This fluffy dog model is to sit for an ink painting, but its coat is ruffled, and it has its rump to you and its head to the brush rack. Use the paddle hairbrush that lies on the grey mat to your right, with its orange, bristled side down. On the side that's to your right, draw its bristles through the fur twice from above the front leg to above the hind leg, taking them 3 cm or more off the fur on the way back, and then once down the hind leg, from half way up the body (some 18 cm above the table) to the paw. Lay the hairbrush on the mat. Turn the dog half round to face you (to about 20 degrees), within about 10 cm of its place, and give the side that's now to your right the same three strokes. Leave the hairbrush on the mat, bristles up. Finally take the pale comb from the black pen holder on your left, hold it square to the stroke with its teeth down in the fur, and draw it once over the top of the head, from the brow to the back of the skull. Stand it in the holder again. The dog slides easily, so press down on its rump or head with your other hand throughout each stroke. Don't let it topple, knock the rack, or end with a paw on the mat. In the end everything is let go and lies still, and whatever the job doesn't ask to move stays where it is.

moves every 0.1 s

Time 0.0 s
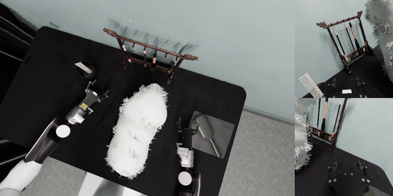C586 R548714241506508599594467497068e534689098 L445713282564510576569537438069e354690169

R503500497498499500500 L502494495499502500500
R506500494496499501500 L504489490498504501500
R513500490494498501500 L505481483497507502490
R515500487493497501500 L506475478496508502490
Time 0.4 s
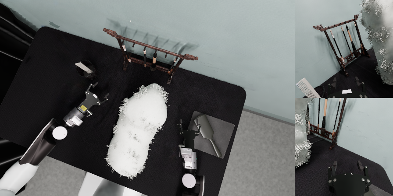C586 R551715239503515599595468501068e537686096 L447708277569514571564535431063e350687169

R516499487493498500500 L505475480497508502493
R514499487493498500494 L506476479497508502491
R514500486492497501494 L506475477496509502492
R517500485492497501500 L508472476496509502495
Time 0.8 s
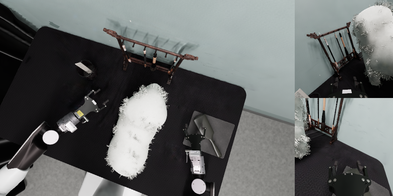C586 R556715233499526597595470509063e542681092 L450698267576520561554532422053e343682169

R512499491495498500500 L503483486498505502500
R511500491495498500500 L504482485499506501492
R512500488493497501500 L506479480496508502492
R518498485492498501500 L507472477496509502494
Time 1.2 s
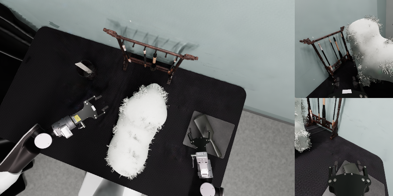C586 R561715229495534594595473515063e546676090 L452690260582524552545528416046e339677171

R512498491495499500500 L504481487499506501500
R511499492495498500495 L504482486499506502492
R512500488493497501495 L507478479496508502492
R519499486492497501500 L508470476497509502495
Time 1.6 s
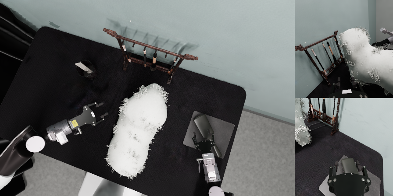C586 R565715224491543590595476521058e550672088 L455682252586529542536525410038e337673173

R513498492495499500500 L504482487499505501500
R513500492495499500500 L505485484498505501492
R512502488493497501500 L508484475496508502492
R518503486492497501500 L509479471497510502495
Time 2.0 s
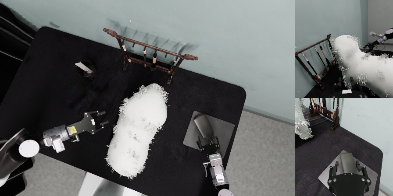C586 R570716220487551585594479526058e553667088 L458675243589532532526521406031e336670175

R517504486492498501495 L509483470497509502491
R516506486492498501495 L510486468496509502492
R515507486492497501500 L510487466496509502494
R510504492495498500500 L506492481498505501500
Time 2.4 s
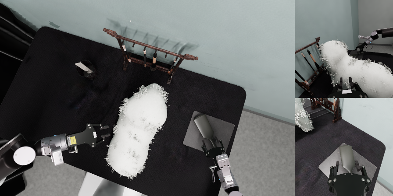C586 R575718214483559579593484532054e555664090 L462670231592536519514516402023e335668177

R511504493495499500500 L506493480498506501492
R511508489493498501500 L508492471496508502492
R516509486491497501500 L511488466496510502495
R511504492495498500500 L507492479498506501500
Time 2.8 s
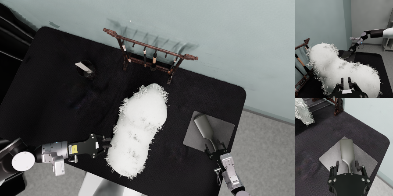C586 R579721210479566572592489537054e556662092 L464667220592539508503512401016e337667180

R512503493495499500494 L509492479498506501493
R512507488493498501494 L512492471496508502493
R515508487492498501500 L514489467496510501495
R510504493495499500500 L509493480498506500500
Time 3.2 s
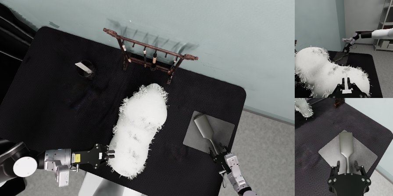C586 R584724205477572565591493540048e557660095 L468664210591541496493507400009e340668183

R508503495496499500500 L511497486498505500500
R507505493495498501500 L514499486497505501500
R509505493495498501500 L514499486497506501500
R507503495497498501500 L512499489498505501500
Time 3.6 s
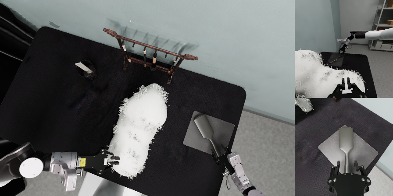C586 R587725202474576559590497543048e558660098 L473664204590542488486503401009e345669187

R505502496498499500500 L510499492499503500500
R503502497 L506499494499502500500
R502502498498500500500 L505501496499502500490
R503503497498499501500 L507501497499502500490
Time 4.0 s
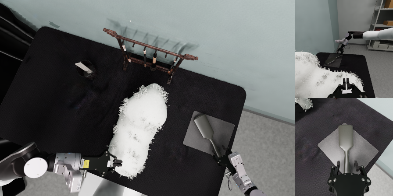C586 R588726201473578557590498544048e558659100 L475664202590542485483502402002e348670188

R503502498498499501500 L508501497499502500500
R503502498 L507501497499502501500
R503501498498500500500 L507502497499502501500
R501502498e503494502 L505500498
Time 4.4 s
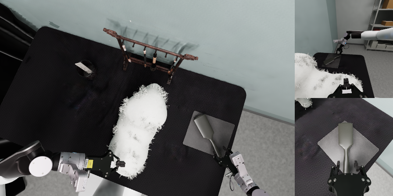C586 R589727200472579555590500544048e558659101 L478665201589542482480500402000e350671190

Re502494501 L502500499e499496503
R501500498 Le497495502
R501499500 L499501502
L499501502
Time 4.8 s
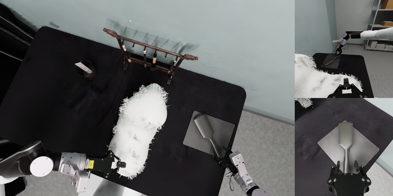C586 R589727200473579555590500544048e559658101 L479665200589542482480500402000e350670191

hold
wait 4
R498505504
R496510508
R491518514 L500501500
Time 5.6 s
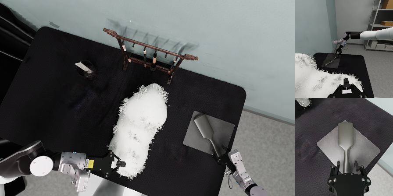C586 R588730202473579555590500544048e558659104 L478665201589542482480500402000e350670191

R489522518 L500502500
R490520516 L500510500
R493515512 L500517501
R497508507500501500489 L500520501
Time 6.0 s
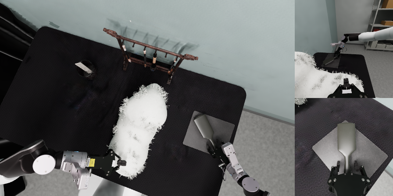C586 R585737207473579555590500544046e556663109 L479669201589542482480501402000e349670190

R498505504500501500489 L500518500
R500502502500501500482 L499515499
R500501500500500500488 L499513500
R500500500500500500472 L499512500
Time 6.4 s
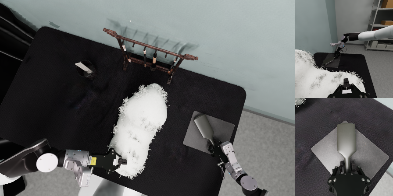C586 R584738208473579555590500544025e556663110 L479671201590541482480501402000e348671188

R501500500500500500478 L499511500
R501500500500500500479 L498510500
R500500500500500500479 L498510500
R500500500500500500479 L498510500
L498510500
L498510500
R500497499 L498510500
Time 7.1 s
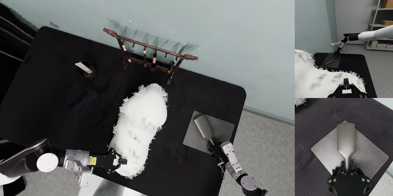C586 R585737208473579555590500544023e556663110 L479672201590540482480502402000e348671188

R500493499 L498510500
R499483500500501501490 L498510500
R498476500500501502490 L498510500
R492472500499503507490e507487494 L498510500
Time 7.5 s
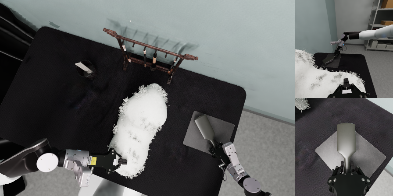C586 R583731208471578555591504542023e557661108 L479672201590540482480502402000e348671188

R487472500498505512490e506487496 L498510500
R484473499496506515490 L498510500
R481474499496507516490 L498510500
R480473501497507517490 L498510500
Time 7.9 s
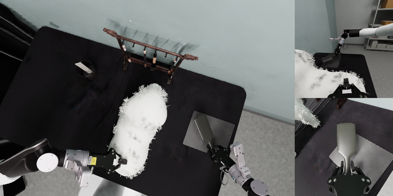C586 R575721208459574554591526533023e559658106 L479672201590540482480502402000e348671188

R480473500497506517490 L498510500
R480477500496506517490 L498510500
R480479500496506517490 L498510500
R479483501497505518490 L498510500
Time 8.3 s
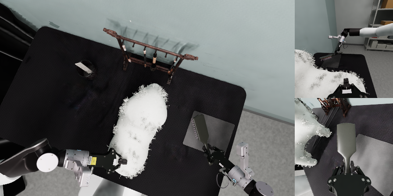C586 R567712208446565554583550523023e559657106 L479672201590540482480502402000e348671188

R478486501497505519490e502496500 L498510500
R478489501496505519490e502496500 L498510500
R481491498495504517490 L498510500
R480488500496504518490 L498510500
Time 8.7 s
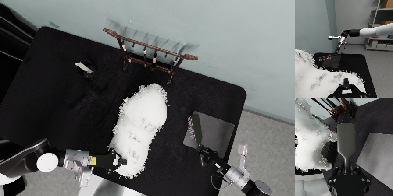C586 R558707208434551555568572514023e559657105 L479672201590540482480502402000e348671188

R478489500496504518490 L498510500
R477489501496505519490 L498510500
R477489500496505519490 L498510500
R477489500496504518490e500500493 L498510500
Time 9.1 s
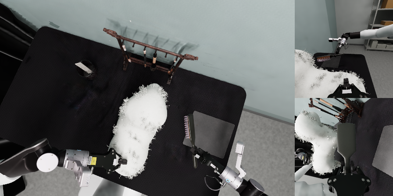C586 R548701209426535558546589506023e558661104 L479672201590540482480502402000e348671188

R477489500497504518490e501498492 L498510500
R478492499495503517490 L498510500
R478493500495503518490 L498510500
R475493508497502519490 L498510500
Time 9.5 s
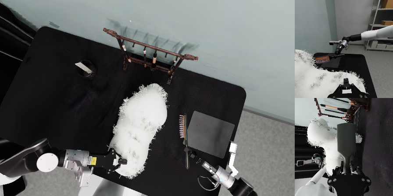C586 R540697210422518560522598499023e557662102 L479672201590540482480502402000e348671188

R476496513498501518490e495508511 L498510500
R483498511499500512490e500500511 L498510500
R489500509498499508490 L498510500
R490497510499500509490 L498510500
